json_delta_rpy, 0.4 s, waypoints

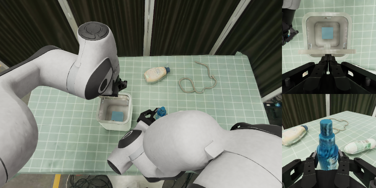R 454 -110 80, 73 -54 -41, -60 -80 0, 38. L 492 96 241, -1 2 -100, 4 100 2, 1. Camera 206 -28 884, 40 2 -92, 3 -100 0

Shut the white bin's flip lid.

{"right": {"position": {"x": -1.1, "y": 0.4, "z": -2.3}, "rotation": {"roll": 0.4, "pitch": 0.7, "yaw": 0.3}, "grip": 0.00}, "left": {"position": {"x": -62.5, "y": 1.9, "z": -32.2}, "rotation": {"roll": -1.6, "pitch": -0.5, "yaw": 0.4}}}
